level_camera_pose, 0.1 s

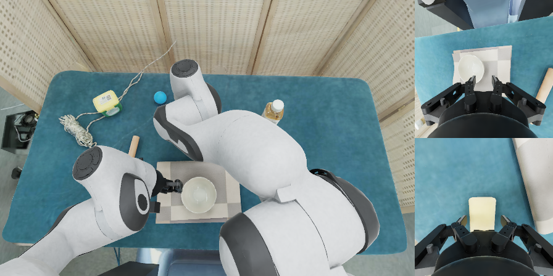R -54 808 367, 1 100 -2, -39 -2 -92, 85. L -110 724 106, 34 94 -1, -94 34 2, 42. Camera 862, 0 93 36, 100 0 0
R486702342501600498461498408085 L473681276534594499406534502042

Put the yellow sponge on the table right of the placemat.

R486708343500600500461500408085 L473681277534594499406534502042
